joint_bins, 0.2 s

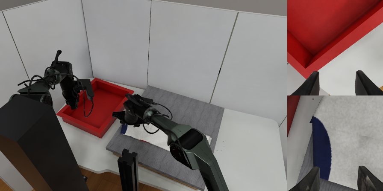R joints 60 133 -118 -11 60 53, 307 151 143, 28 23 -93, 20 -96 -18, 37. L joints 21 87 -65 4 63 68, 287 421 208, 13 12 -99, -76 -62 -17, 36. Camera -248 -110 899, 68 24 -69, 33 -94 0

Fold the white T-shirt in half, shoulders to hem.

130 139 108 128 135 127 98 139 129 127 125 128 134 93
